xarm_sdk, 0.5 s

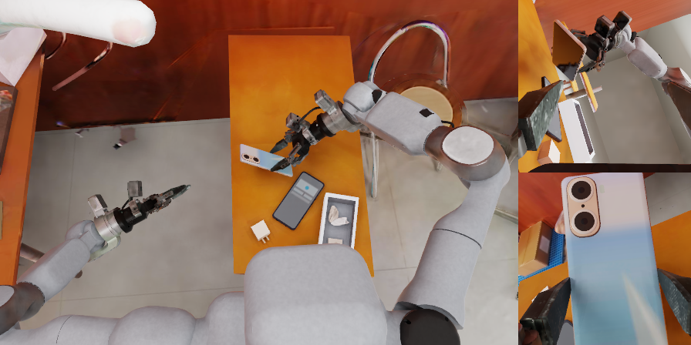R 490 14 99, -28 78 -57, 90 1 -44, 73. L 398 241 165, 41 -90 14, -35 -1 94, 86. Camera -11 52 1273, 37 0 -93, -3 -100 -1
right.set_servo_cartesian([490.3, 13.7, 98.7, -142.1, -44.2, 61.8])
right.set_gripper_position(708)
left.set_servo_cartesian([398.3, 241.2, 164.9, 81.4, -18.5, 27.4])
left.set_gripper_position(828)

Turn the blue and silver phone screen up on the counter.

right.set_servo_cartesian([471.1, 5.2, 118.8, -110.7, -35.9, 19.8])
right.set_gripper_position(311)
left.set_servo_cartesian([398.3, 241.1, 165.1, 81.4, -18.6, 27.4])
left.set_gripper_position(838)
